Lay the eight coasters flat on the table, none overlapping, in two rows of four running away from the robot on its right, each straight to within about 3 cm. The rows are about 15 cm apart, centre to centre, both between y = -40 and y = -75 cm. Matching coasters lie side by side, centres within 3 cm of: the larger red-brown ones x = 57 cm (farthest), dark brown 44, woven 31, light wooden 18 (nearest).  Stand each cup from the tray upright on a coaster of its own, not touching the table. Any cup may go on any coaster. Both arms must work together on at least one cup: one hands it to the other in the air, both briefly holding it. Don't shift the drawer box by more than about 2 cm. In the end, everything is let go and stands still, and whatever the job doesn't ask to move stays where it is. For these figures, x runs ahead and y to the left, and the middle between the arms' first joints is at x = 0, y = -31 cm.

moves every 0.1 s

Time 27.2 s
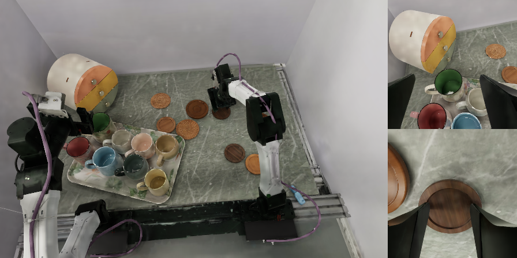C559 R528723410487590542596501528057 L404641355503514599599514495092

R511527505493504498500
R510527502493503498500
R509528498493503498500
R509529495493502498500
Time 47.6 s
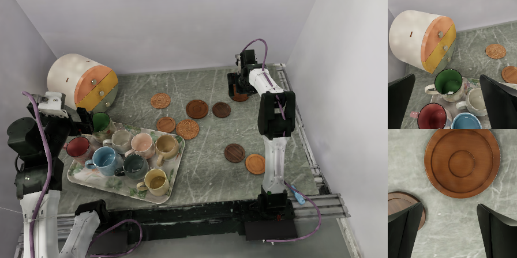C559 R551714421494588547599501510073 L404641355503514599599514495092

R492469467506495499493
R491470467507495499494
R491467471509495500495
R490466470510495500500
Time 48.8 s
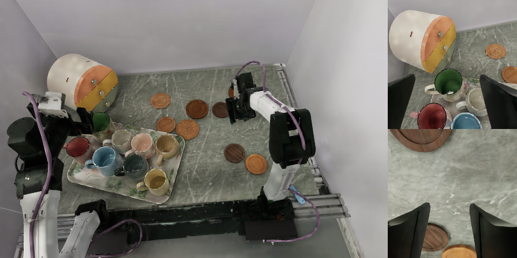C559 R544713384490592538598501521055 L404641355503514599599514495092

R493480475507497500500
R493480476507498501495
R493482474507498501495
R492487463505498500500
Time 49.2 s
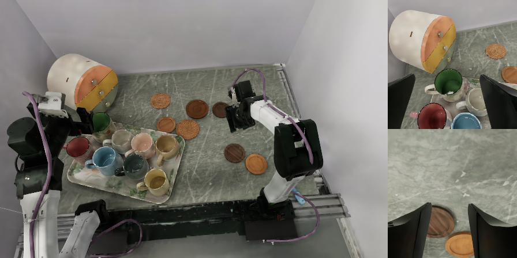C559 R542712373489592537597501526051 L404641355503514599599514495092

R494486473505498500500
R493488475505499501495
R495493476504500501495
R496498470503500500500
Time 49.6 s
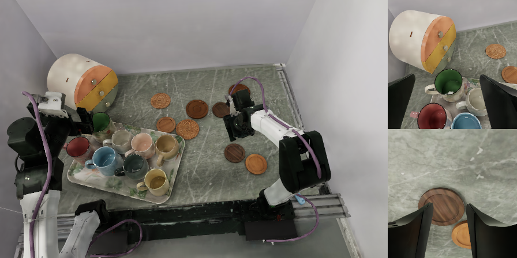C559 R540712362487593535595502530046 L404641355503514599599514495092

R496496476504500500500
R497496486505500500500
R500499492504500500500
R501502495504501500500
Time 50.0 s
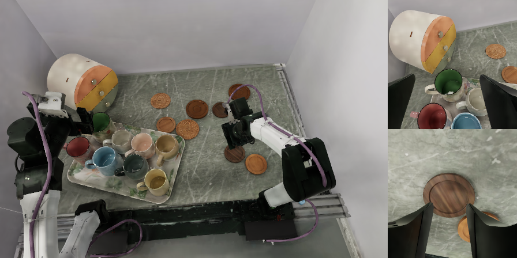C559 R539715355487594532595502532046 L404641355503514599599514495092

R501501498505501500500
R499500501506500501500
R499498503506500501500
R499498503507500501500
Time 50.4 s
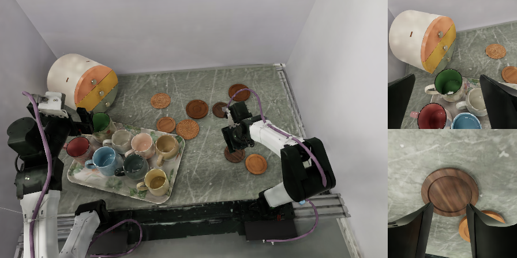C559 R539717353487595530594502533046 L404641355503514599599514495092

R498498503506500501500
R498498503506500501500
R498495505507500501500
R499493507507501501500
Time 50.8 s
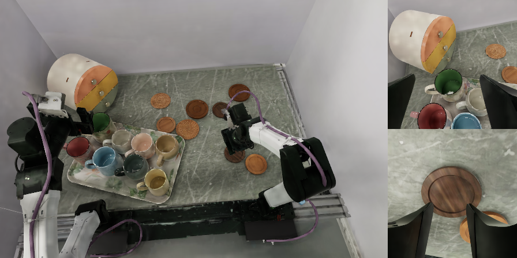C559 R538719352487595529594502534046 L404641355503514599599514495092

R499493507507501501500
R500492507507501501500
R500492507507501501500
R500492507506501501500
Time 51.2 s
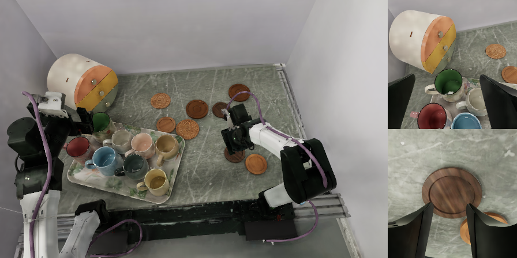C559 R538719352486594532594502534046 L404641355503514599599514495092

R500493506505501501500
R501496504
R501499502
hold
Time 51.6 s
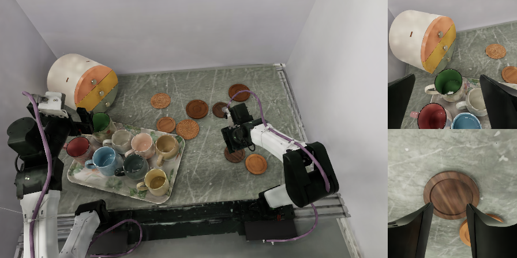C559 R538717353485592535594502534046 L404641355503514599599514495092

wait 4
R501507498499500499500
R502515498498500499500
R502520497497501498500
R502523496496500498500
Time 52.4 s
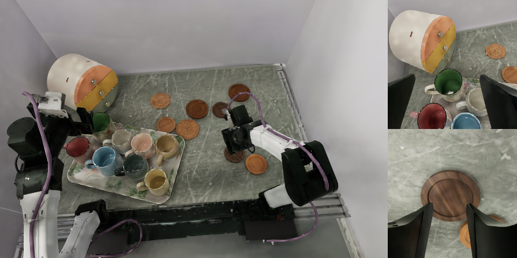C559 R539720353486593534594501533046 L404641355503514599599514495092

R502524496496500498500
R501523496496500499500
R500518499
R500514498
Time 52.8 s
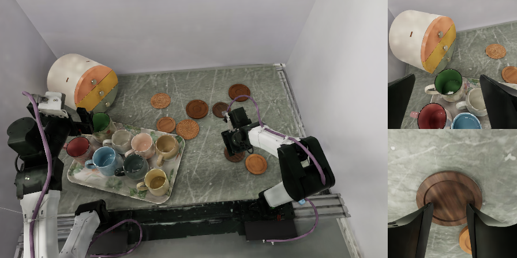C559 R539723353488593534594501533046 L404641355503514599599514495092

R506509508500501499512
R511505519502502499512
R515505529502504499509
R518505535500505499500
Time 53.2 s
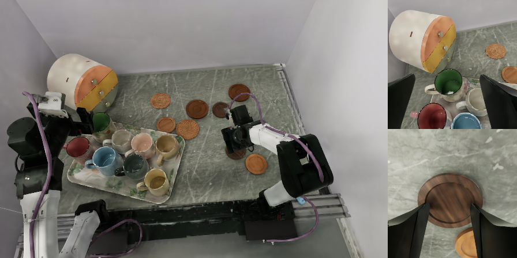C559 R541723358488592537596501529057 L404641355503514599599514495092

R519505540499505499500
R518506543499505499500
R519507544498505499500
R519509544498505499500
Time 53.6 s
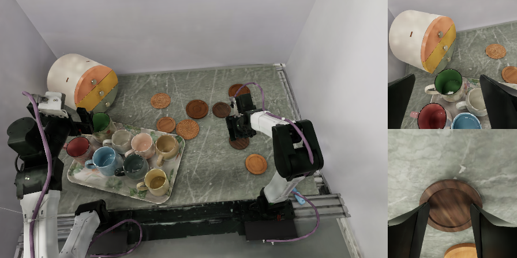C559 R545723372491592539598501521057 L404641355503514599599514495092

R519510543498505499500
R519510541497505499500
R520511539496505499500
R520511538495505499500
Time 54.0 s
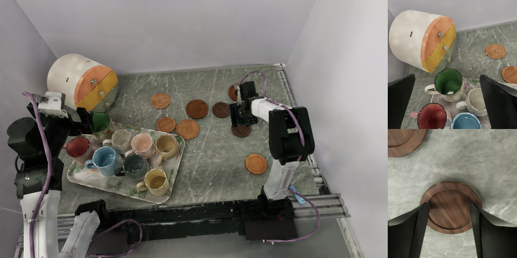C559 R550723388494591542599501514057 L404641355503514599599514495092

R515513523494504499500
R514513517494504499500
R513515514493503499500
R514516516493504499500
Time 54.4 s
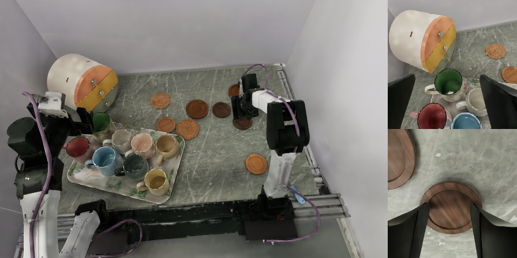C559 R552723397495590543599501510057 L404641355503514599599514495092

R512517512494503499500
R511518506493503499500
R510518502492503499500
R510518504492503499500
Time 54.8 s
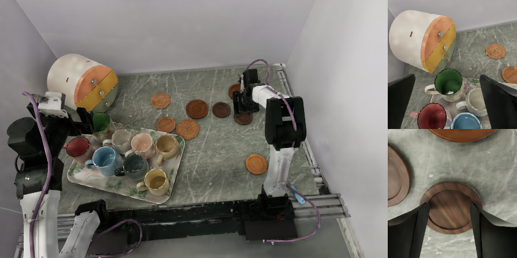C559 R554723403496590543600501508057 L404641355503514599599514495092

R510518503493503499500
R510518500493503500500
R509519499493503500500
R510519500492503499500
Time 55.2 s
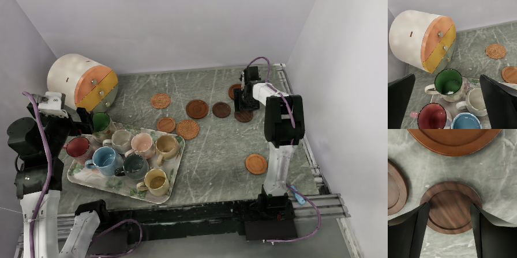C559 R555723406497590543600501506057 L404641355503514599599514495092

R509518500492503499500
R508519497492503499500
R507519493493502500500
R506519490493501500500
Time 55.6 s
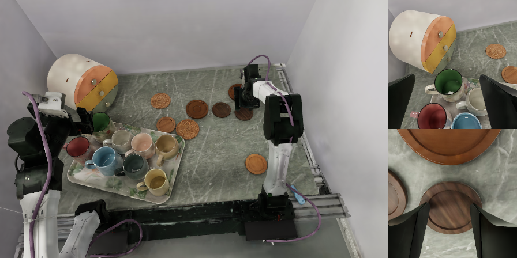C559 R556723408497590543600501505057 L404641355503514599599514495092

R506519490493501500500
R506519490493501500500
R500500500500500500500
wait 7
R501488500500498500500
R500475500501496500500
R487459501501494500500
R473443504502492501500
R459444509505490501500
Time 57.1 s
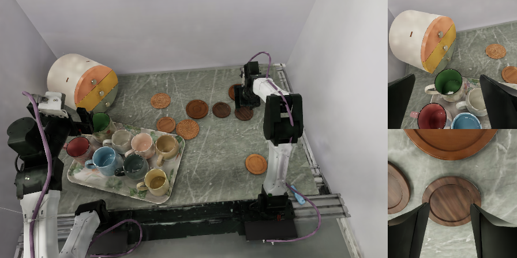C559 R554718408497591541600501506057 L404641355503514599599514495092

R448452508506488501500
R442465503505488502500
R456473501504491501500
R460475505505493502505
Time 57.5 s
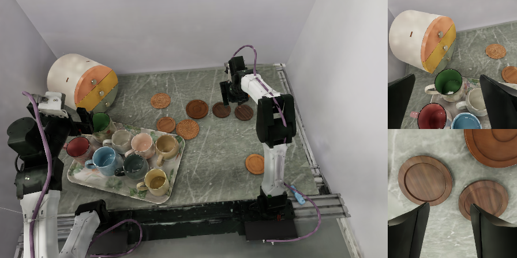C559 R539712408492590542598501518057 L404641355503514599599514495092

R459477507505493502505
R453480509505492502500
R457483508505493502500
R455491506503492501500
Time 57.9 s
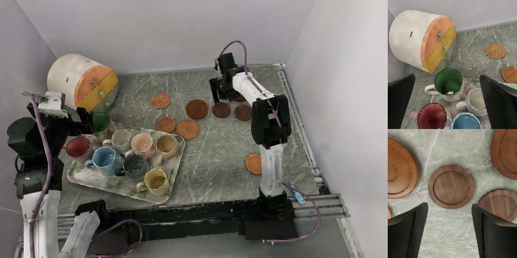C559 R529707410488588545597501524061 L404641355503514599599514495092

R456498504502492501500
R453498507502492501500
R460497505502493501500
R458497505503492501505
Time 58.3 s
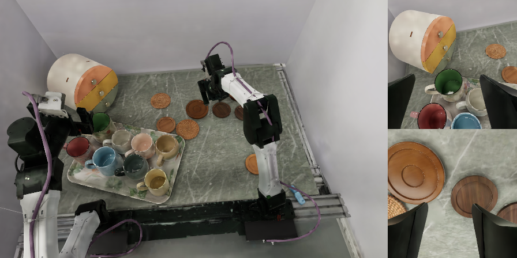C559 R516709410483588545595501532062 L404641355503514599599514495092

R461498505503493501505
R462500506503493501500
R464500506503493501500
R471503504502494501500
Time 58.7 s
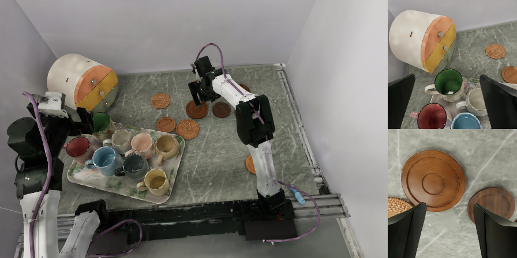C559 R506711411481588544592501538066 L404641355503514599599514495092

R477504504503495502500
R482504505503495502500
R483503506504495502500
R483505506504495502500
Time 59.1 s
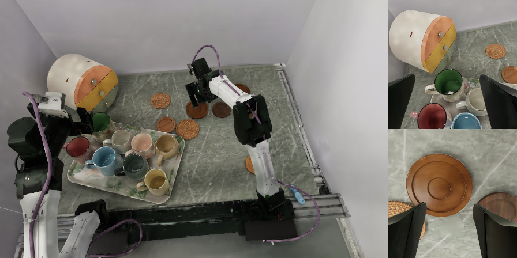C559 R504712411480587544592501539066 L404641355503514599599514495092

R482506504503494502500
R482507503503494502500
R483508502502494501500
R483507501502494501500
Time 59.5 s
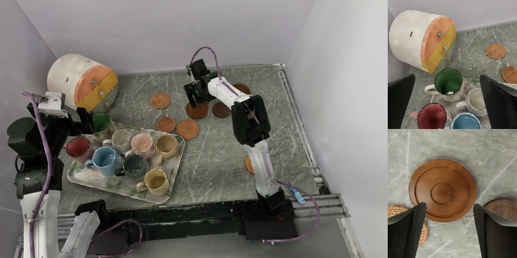C559 R502714412479587545591501541066 L404641355503514599599514495092

R485505501502494501500
R487503501502495501500
R488500501502495502500
R489500501502495502500
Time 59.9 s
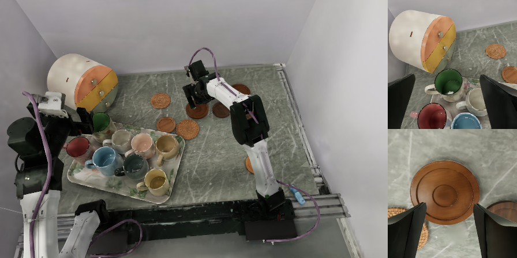C559 R501715412478587545591501541066 L404641355503514599599514495092

R490500501502495501500
R490500500502495501500
R491500500501496501500
R492500500501497501500
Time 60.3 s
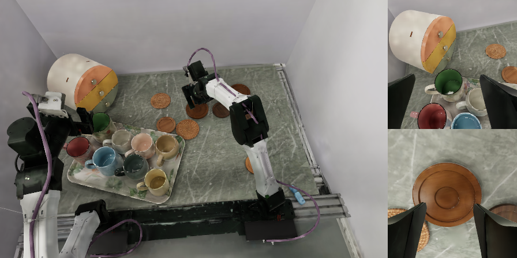C559 R500715412477586546590501544066 L404641355503514599599514495092

R495500500
hold
hold
hold
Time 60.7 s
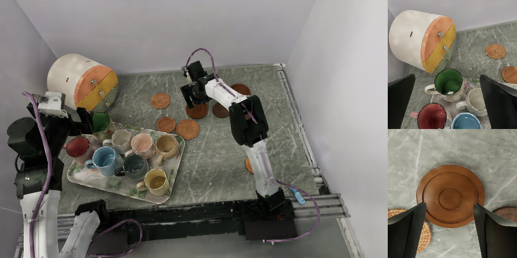C559 R498715412476585546589501545066 L404641355503514599599514495092

hold
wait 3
R501506500
R501514500499501500500
R502521499498501499500
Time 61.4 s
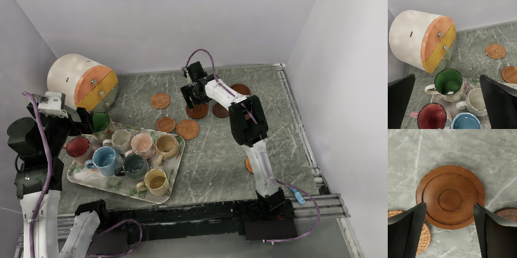C559 R498717412476585546589501545066 L404641355503514599599514495092

R502525497496501499500
R503525496496501499500
R503522495496501499500
R504523494496501498500
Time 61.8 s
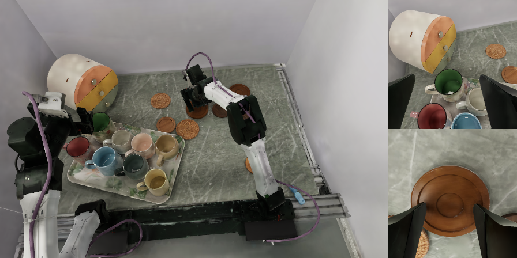C559 R498721412476586545589501545066 L404641355503514599599514495092

R505528491494501498500
R505528491494501498500
R506527490493501497500
R515523501497503498512
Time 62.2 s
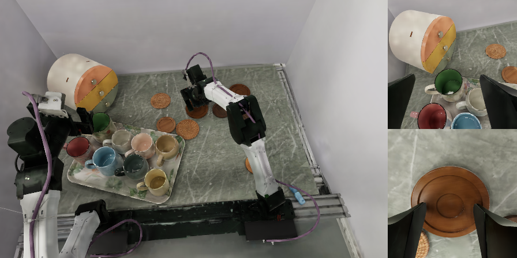C559 R498721413476586546589501545067 L404641355503514599599514495092

R523520513501504499512
R524519515501505499509
R530520520503507499500
R534522525504509500500
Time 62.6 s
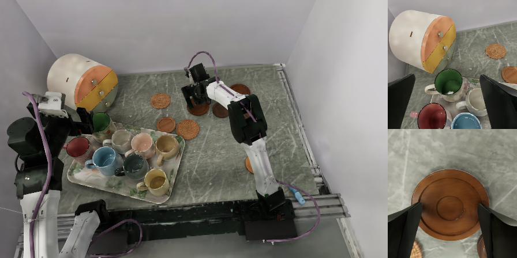C559 R500721418474582552590501543077 L404641355503514599599514495092

R538523526505510500500
R540525525505510500500
R540525518503510500500
R533527509500508498500
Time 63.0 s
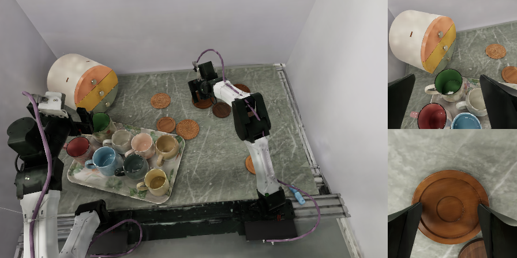C559 R507721428474574562593501537077 L404641355503514599599514495092

R530529504498507498500
R529529499497507497500
R529529497496507497500
R530529495495507497500
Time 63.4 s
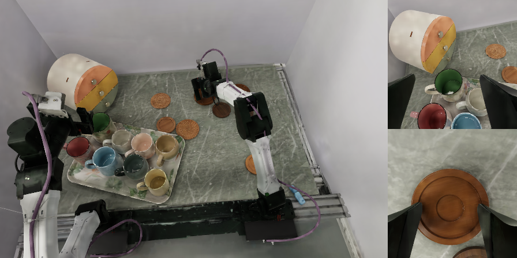C559 R509720432474570567594501535077 L404641355503514599599514495092

R530530492494507497500
R531529490493507497500
R531530489493507497500
R532529486492507496500
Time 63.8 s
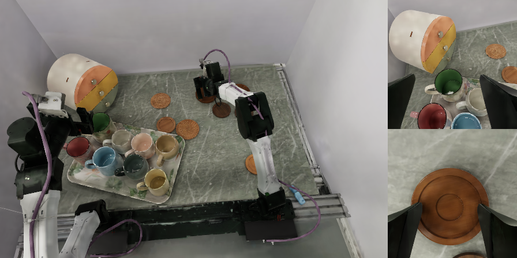C559 R512720435474566571594501534077 L404641355503514599599514495092

R530529484491506496500
R528529482489506496500
R527529480488506495500
R526529479487505495500
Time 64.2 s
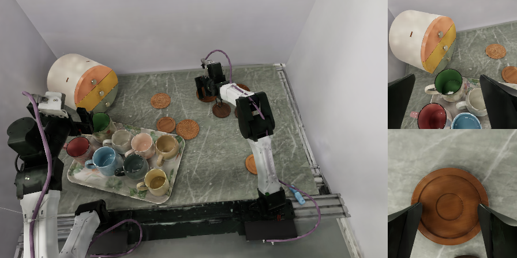C559 R513720436474564572594501533077 L404641355503514599599514495092

R525529479487505495500
R500500500500500500500
hold
hold
R503501500
R504501500
R503501500
R502501500
R502501500
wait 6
R503506494498500499500
R505511488496500499500
R507516483494500498500
R509522477492500498500
R511527471489500497500
